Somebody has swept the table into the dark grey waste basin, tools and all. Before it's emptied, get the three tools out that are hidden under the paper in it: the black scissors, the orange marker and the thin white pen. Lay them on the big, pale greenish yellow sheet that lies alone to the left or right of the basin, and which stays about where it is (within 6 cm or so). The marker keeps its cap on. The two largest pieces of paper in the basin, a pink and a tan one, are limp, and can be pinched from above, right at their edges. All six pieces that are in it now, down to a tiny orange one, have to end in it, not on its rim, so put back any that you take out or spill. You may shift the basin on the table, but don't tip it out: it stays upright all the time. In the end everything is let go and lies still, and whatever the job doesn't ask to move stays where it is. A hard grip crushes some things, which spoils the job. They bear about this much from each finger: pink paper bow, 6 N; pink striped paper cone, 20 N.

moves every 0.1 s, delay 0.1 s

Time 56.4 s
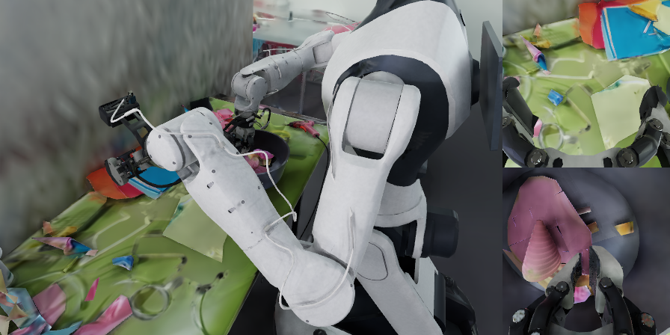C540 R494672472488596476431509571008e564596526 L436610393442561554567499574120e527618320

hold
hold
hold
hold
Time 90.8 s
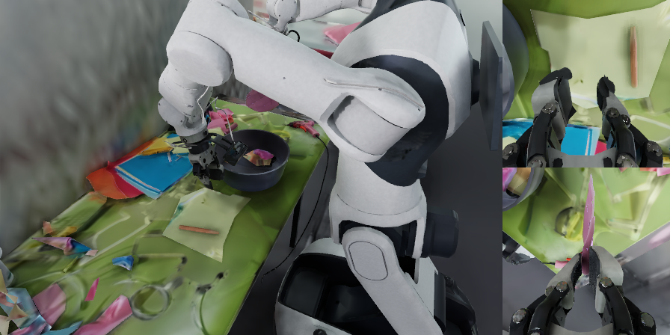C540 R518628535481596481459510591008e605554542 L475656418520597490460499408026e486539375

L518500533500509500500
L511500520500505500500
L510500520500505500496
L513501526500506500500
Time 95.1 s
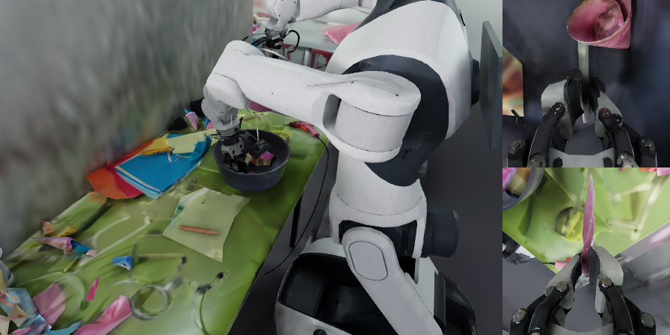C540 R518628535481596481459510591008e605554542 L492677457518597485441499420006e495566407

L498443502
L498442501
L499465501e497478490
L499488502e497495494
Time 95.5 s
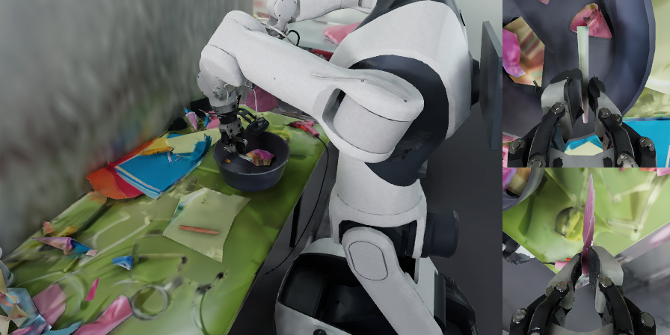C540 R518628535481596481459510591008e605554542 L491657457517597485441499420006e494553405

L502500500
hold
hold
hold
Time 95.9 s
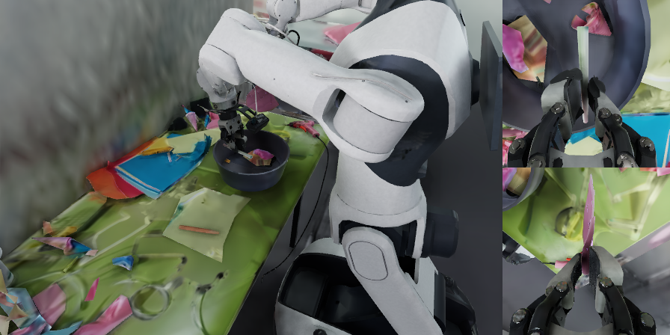C540 R518628535481596481459510591008e605554542 L491656458517597486441499420006e493552402

L494500487500496500495
L487501473500493500494
L483500466500493500494
L489500476500495500494
L489500477500495500494
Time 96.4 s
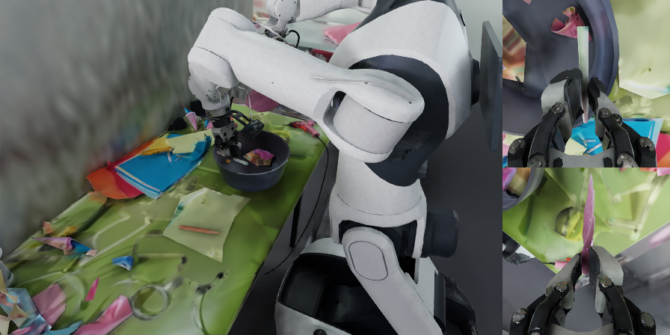C540 R518628535481596481459510591008e605554542 L487656448518597487447499415006e489550394

L487500472500494500494
L483500466500492500494
L488500476500494500494
L488500477500495500494
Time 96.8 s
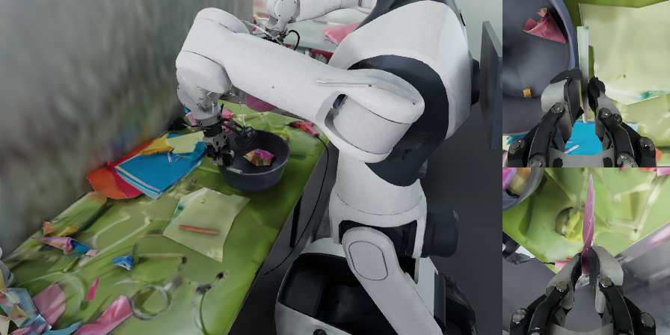C540 R518628535481596481459510591008e605554542 L481657436520597489455499410006e485548384

L487500472500494500494
L483501466500492500494
L488500477500494500494
L488501477500494500494
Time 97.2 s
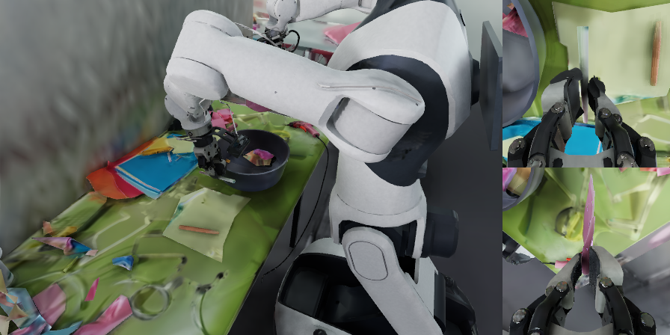C540 R518628535481596481459510591008e605554542 L476657426521597490463499407006e483546375

L487502473500493500494
L483503466500492500494
L488502477500495500494
L489510480500496501494
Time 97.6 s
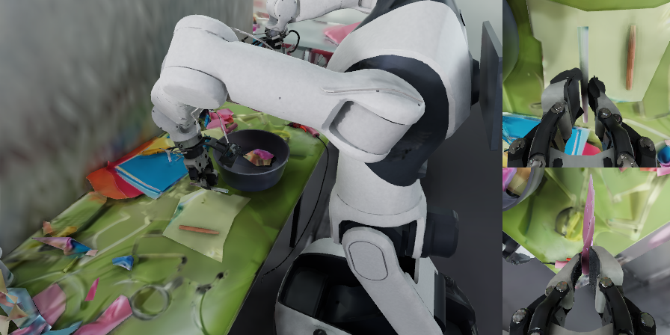C540 R518628535481596481459510591008e605554542 L471658416522597492471499404006e482546367

L489519479500496501494
L488525473500495500494
L492516483500496499494
L497519493
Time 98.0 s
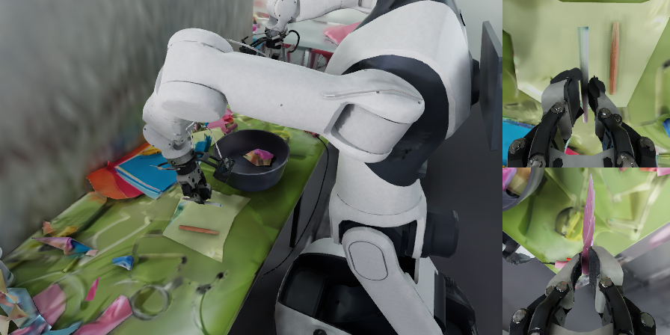C540 R518628535481596481459510591008e605554542 L467665407521597494477499403006e481550363

L499523500
L501524500
L500520501
L500516501
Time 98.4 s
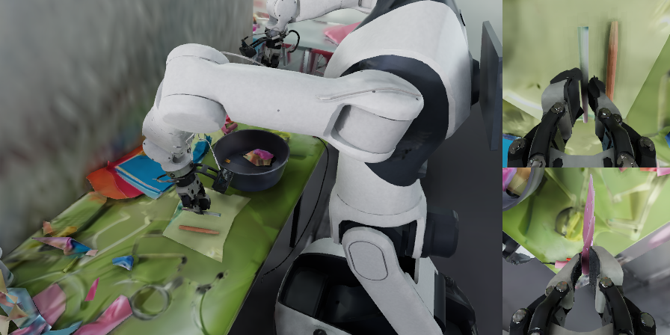C540 R518628535481596481459510591008e605554542 L466673406522597494478499402006e480555364

L501513501
L501509502
L500507502
L500506502
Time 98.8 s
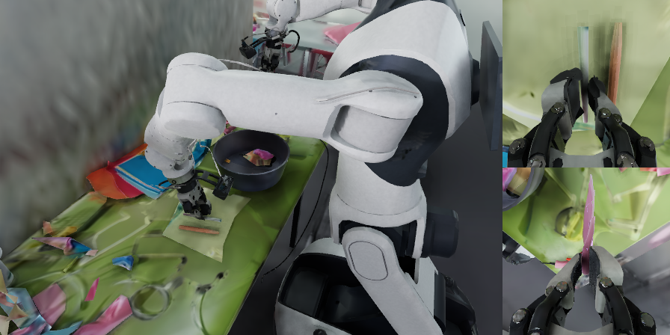C540 R518628535481596481459510591008e605554542 L467678406522597494478499402006e480559365

L500506502
L500506502
L500506502
L500505502
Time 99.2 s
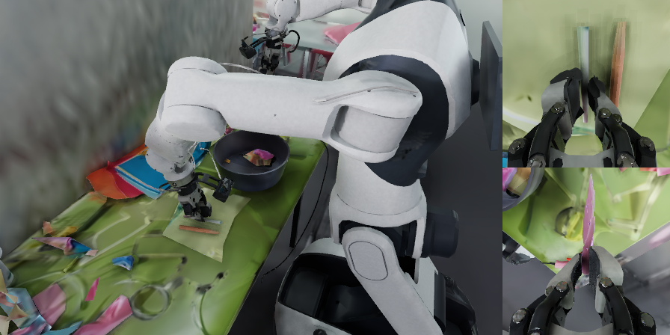C540 R518628535481596481459510591008e605554542 L467681406522597494478499402006e479560366

L500503502500501500520
L500501502500501501520
L500500502500500501515
hold
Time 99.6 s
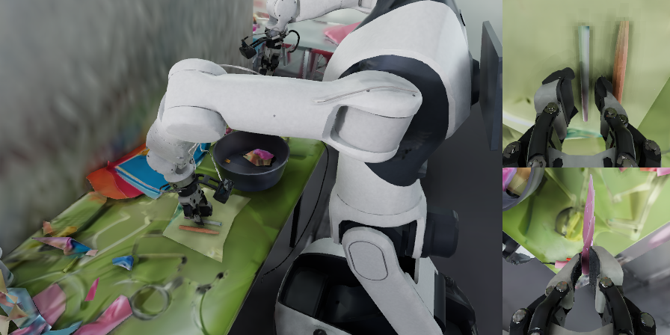C540 R518628535481596481459510591008e605554542 L467681406522597494478499403022e479561366

hold
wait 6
L500477500
L500454500
L500444506501500500500
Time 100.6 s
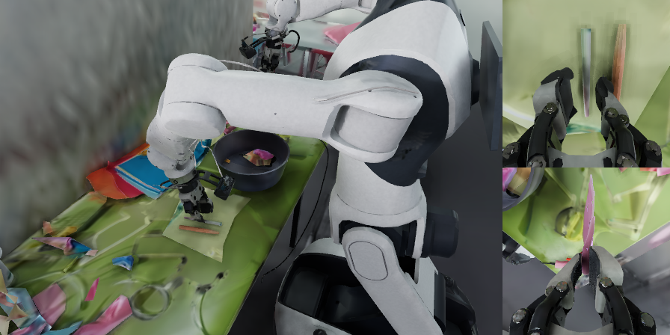C540 R518628535481596481459510591008e605554542 L467676407522597493478498403024e480557365

L504446510
L510464521506503499500
L514482530511505497500
L517492529510505496500
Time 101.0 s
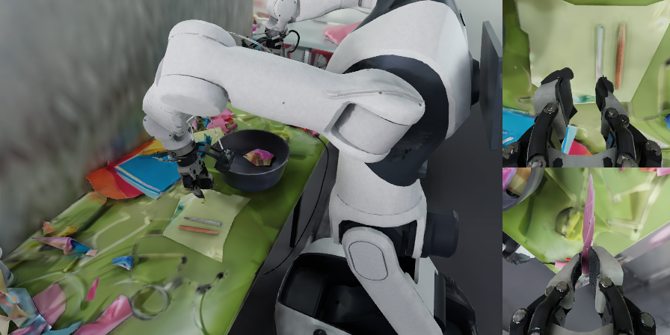C540 R518628535481596481459510591008e605554542 L470658413523597498475504403024e482546362

L517496529509504497500
L518500531509505497500
L519501532509505496500
L512501520506503497500e497510501
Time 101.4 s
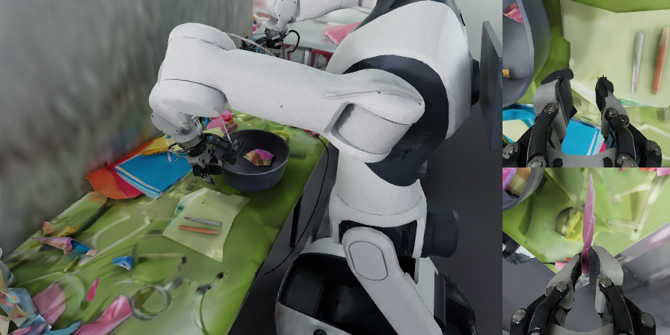C540 R518628535481596481459510591008e605554542 L477656427528595511469520407024e482548363

L511501520506503498495e497511501
L515501527508503497495
L518501532509504497500
L512502520505503498500
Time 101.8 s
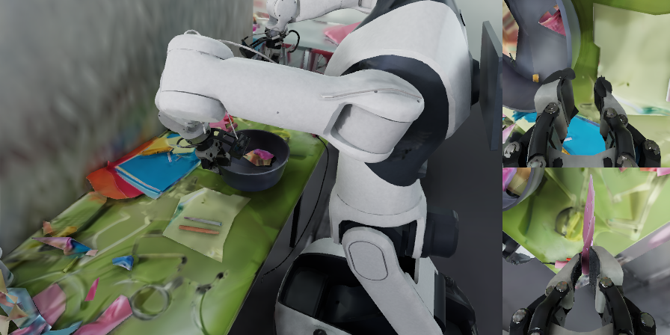C540 R518628535481596481459510591008e605554542 L482656436531593518466529411020e481551364

L511502520505503498500
L514501528508504497500
L519501533510505497500
L512502520506503498500
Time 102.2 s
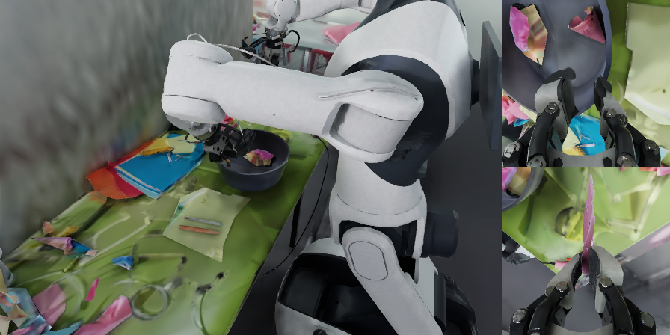C540 R518628535481596481459510591008e605554542 L487656447535590526462539416020e480555369

L512506519504502498500
L513509526505502498500
L517510529505503498500
L511507519503502498500
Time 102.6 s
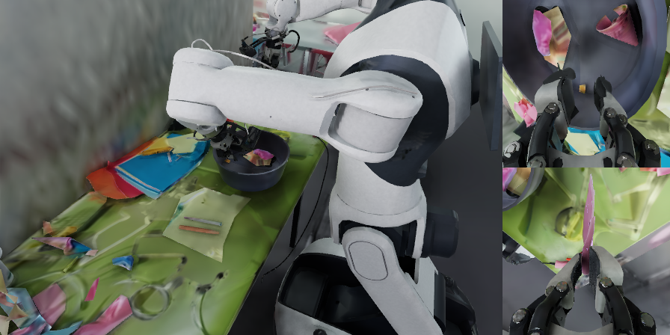C540 R518628535481596481459510591008e605554542 L493659458539587532460547421020e481559374

L509508515
L507510514
L509510513
L506508510
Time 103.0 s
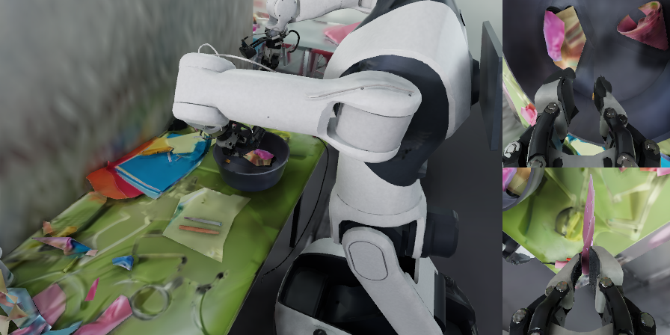C540 R518628535481596481459510591008e605554542 L496661463540586532459548422020e481563379

L505507508
L504506507
L503505505
L503504504e500508501
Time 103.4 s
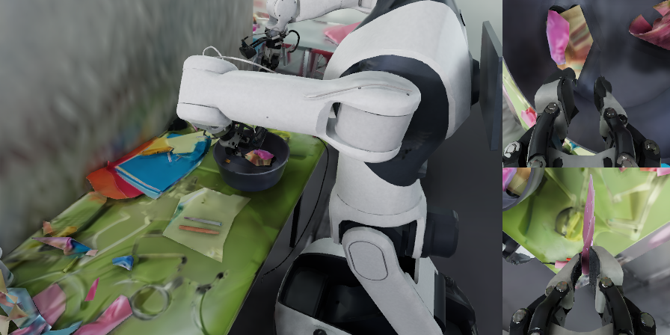C540 R518628535481596481459510591008e605554542 L498664467540586532459548422020e482565383

L502504504e500508501
L503504504
L502505504
L502504502
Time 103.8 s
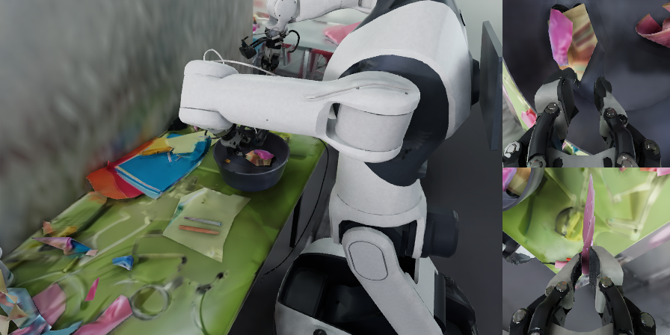C540 R518628535481596481459510591008e605554542 L499665469540586533460548422020e482567384

L501502500
hold
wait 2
L507514504500499500500
L513526508500498500500
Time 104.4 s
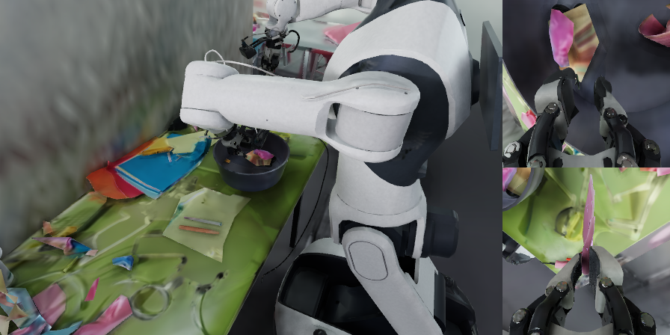C540 R518628535481596481459510591008e605554542 L499667470539586533460548422020e483569385

L515525507
L512520506
L509518506
L506512503
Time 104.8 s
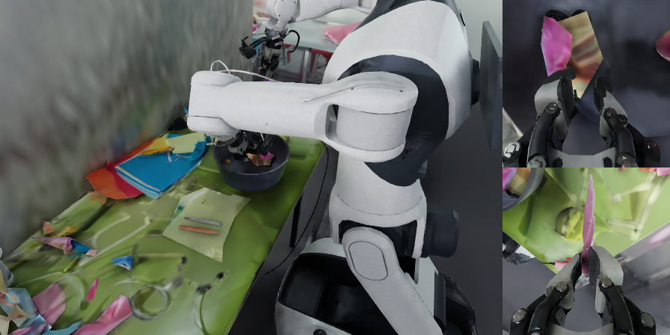C540 R518628535481596481459510591008e605554542 L505675473539586533461548422020e484575388

L504509502
L503509503
L503507501500500500480
L501503500500500500480
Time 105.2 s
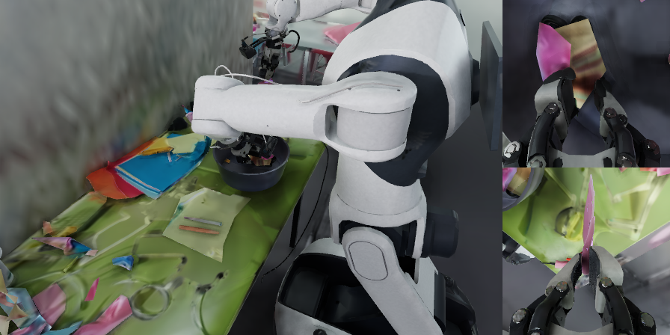C540 R518628535481596481459510591008e605554542 L506678474539586533461548422010e486577390

L499501499500500501490
L499501499500500500493
L500501499499500500493
L499501499500500500493
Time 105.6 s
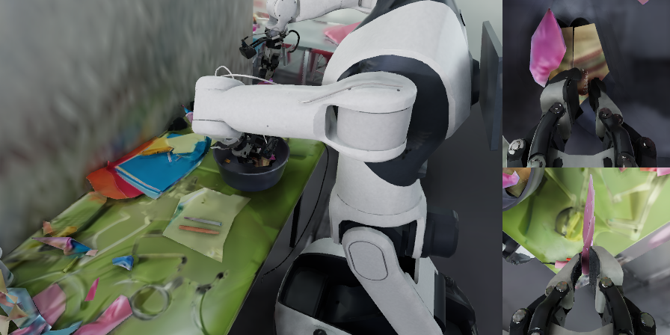C540 R518628535481596481459510591008e605554542 L506678474539586533461548421008e486577390

L500495500
L500489500
L499484500
L499483501
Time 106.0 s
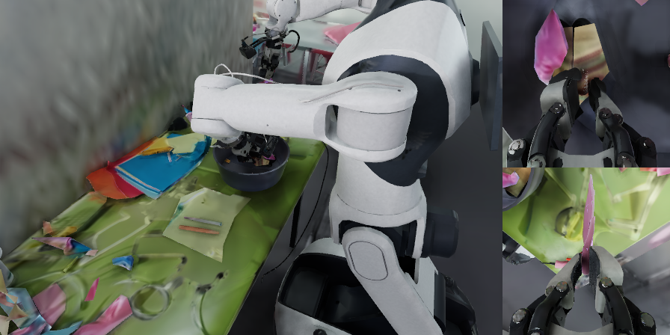C540 R518628535481596481459510591008e605554542 L506676474539586533461548422008e485576390

L499489501
L499495500
hold
hold
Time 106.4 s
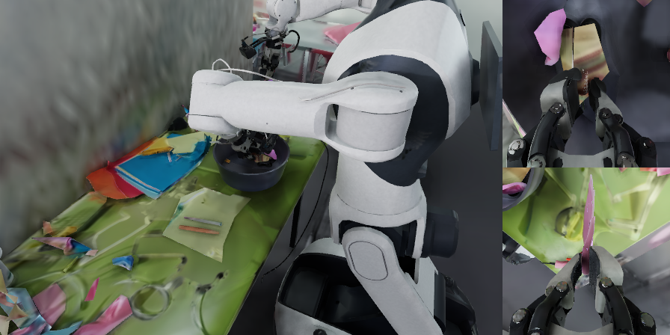C540 R518628535481596481459510591008e605554542 L507673474539586533461548422008e484574389

hold
hold
hold
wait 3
L493500494493501504493
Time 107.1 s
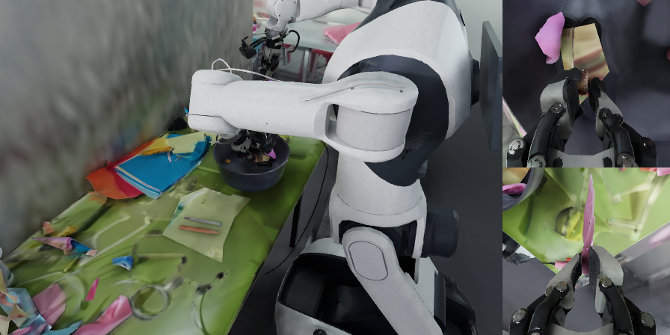C540 R518628535481596481459510591008e605554542 L506673474539586533461548422008e485573389

L487500488487503508493
L483500487486505510493
L481502485486505511493
L477504482486504511493
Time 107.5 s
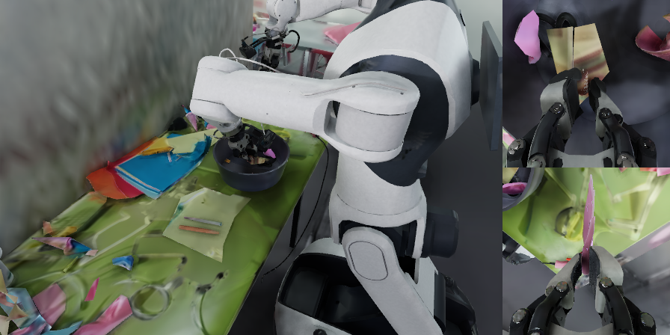C540 R518628535481596481459510591008e605554542 L500673467529595514453527416008e487569395

L475505481485504510493
L474509481485504510493
L476513482486504511493
L487509489491502507514
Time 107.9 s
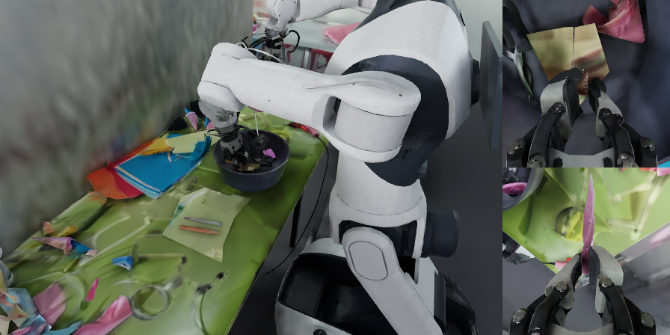C540 R518628535481596481459510591008e605554542 L490676459516598492446502416008e491567402

L497504497497501502509
L500502500500501500506
hold
hold
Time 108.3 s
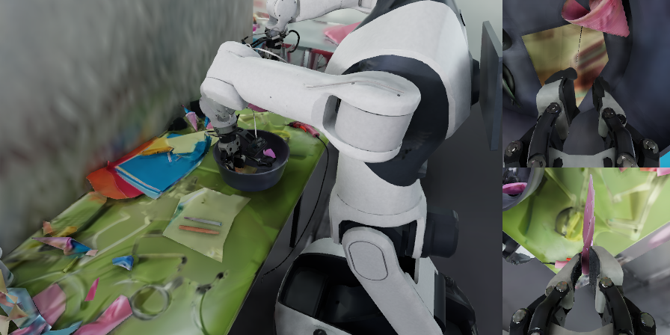C540 R518628535481596481459510591008e605554542 L489676459514599490446499416016e493567405

hold
L504481504500499500500
L508461509500498500500
L514462519500496499508
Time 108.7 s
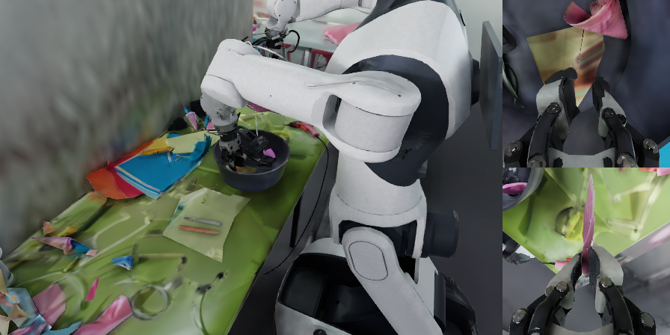C540 R518628535481596481459510591008e605554542 L491670460514598489447499415016e493564405

L518476523500495499508
L521485524500496499506
L513489516
L510491513500498499508
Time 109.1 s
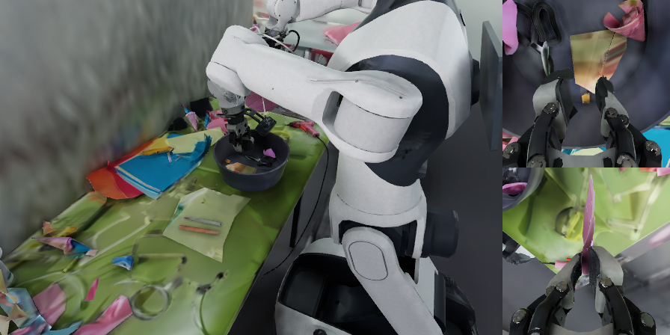C540 R518628535481596481459510591008e605554542 L498663467516598490451499413023e496560408

L510491512500497499508
L511492513500497500505
L508493511
L507494509500499500500
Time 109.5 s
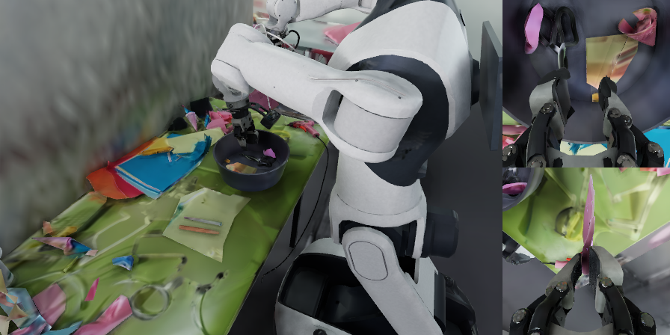C540 R518628535481596481459510591008e605554542 L501660471517598490455499411030e498560410

L505495507500498499500
L505496506
L504496506e506494506
L505497505e507494506
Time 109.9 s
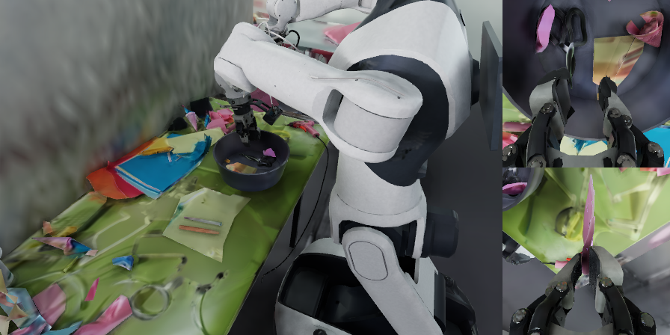C540 R518628535481596481459510591008e605554542 L503659473518598490457499410030e499560412

L501497504500499501500
L502497504
L502497503
L501498502
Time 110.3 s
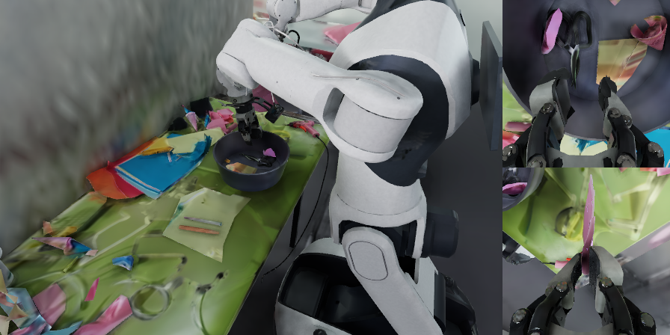C540 R518628535481596481459510591008e605554542 L504658475518598490457499410030e501559414

L501499501
L501499501
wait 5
L502514504500500501500
L503529507501501502500
L505535506
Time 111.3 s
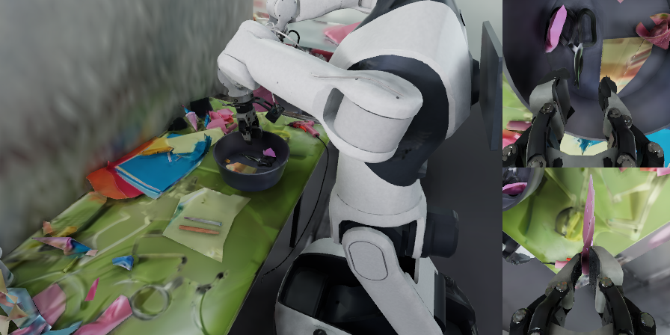C540 R518628535481596481459510591008e605554542 L505663477517598491457499410030e502563415

L503535503500501501500
L502537503
L502535502
L502526500
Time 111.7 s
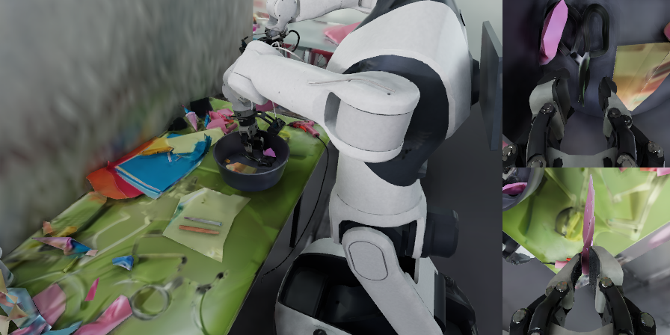C540 R518628535481596481459510591008e605554542 L506674479516598491456499410030e506572418

L500519499
L500511499500500501469
L500505499500500501469
L501501498500500500479
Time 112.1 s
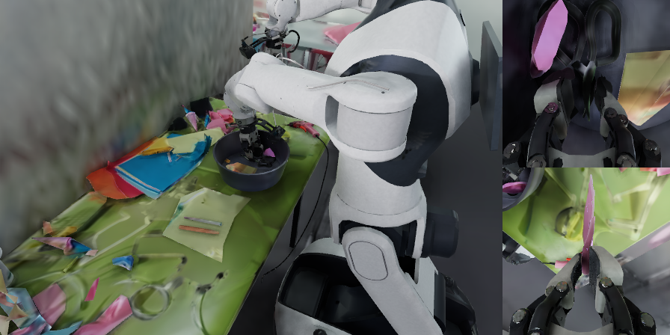C540 R518628535481596481459510591008e605554542 L506681479515599491457499410021e508578419

L501501498500500499480
L501502498500500499480
L496494495497505505490
L492487492494510511490
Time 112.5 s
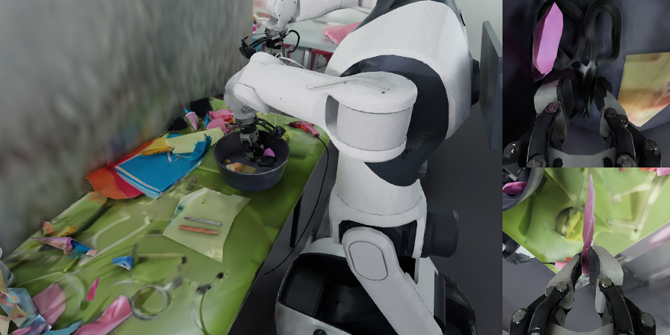C540 R518628535481596481459510591008e605554542 L505680478513599490455497411021e509576420

L492485494494513514490
L493488495495513514490
L492491494496513515490e502488502
L496491495496512513490
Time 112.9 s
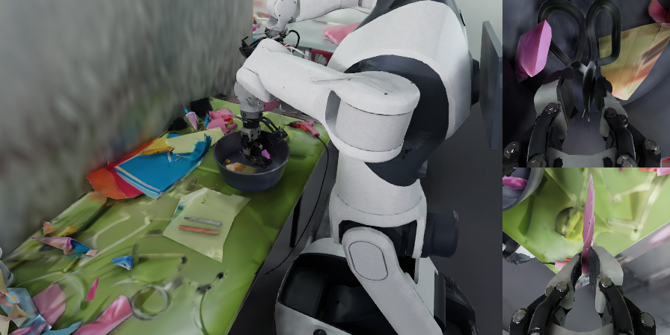C540 R518628535481596481459510591008e605554542 L501676475492598482443481420021e511571422

L497491494496512513490
L497491495496512513490
L499495497498507507490
L504499500
